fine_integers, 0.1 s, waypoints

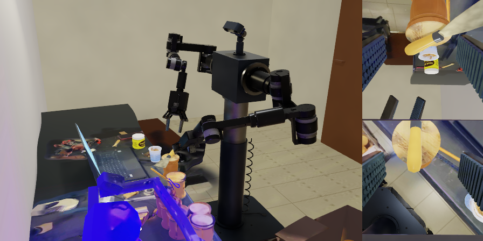R 402 65 233, 29 32 -90, 72 -69 -1, 65. L 417 235 194, 6 -72 -69, 100 8 0, 64. Camera 954 1671 907, -33 -88 -34, -94 35 0
40176,6458,23297,-26642,-11399,-5972,6503,41711,23546,19379,16680,18030,-7115,6389

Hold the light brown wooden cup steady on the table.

40240,6395,23561,-26635,-11417,-6012,6777,41818,23837,19455,16752,18005,-7002,6783
